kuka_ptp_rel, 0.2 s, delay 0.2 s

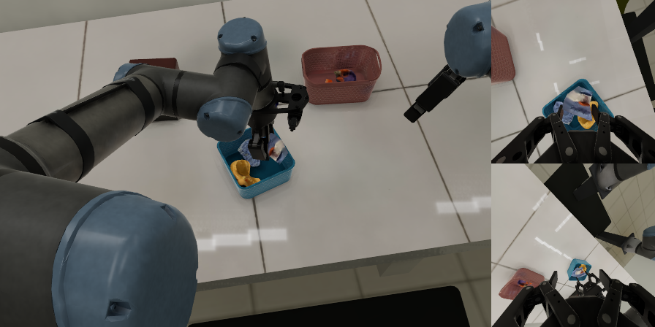R joints -81 -83 -105 -83 115 141, 430 -251 301, -9 42 -90, -72 60 35, 87. L joints -104 -106 -107 -57 83 87, 492 7 105, -2 -11 -99, -98 20 0, 64. Camera -1 3 866, 51 6 -86, 1 -100 -6

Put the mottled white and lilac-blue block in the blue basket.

R: GRIP(87.6)
L: PTP_REL {A1 0.00, A2 -1.00, A3 -0.71, A4 1.71, A5 0.00, A6 0.00}
L: GRIP(23.7)
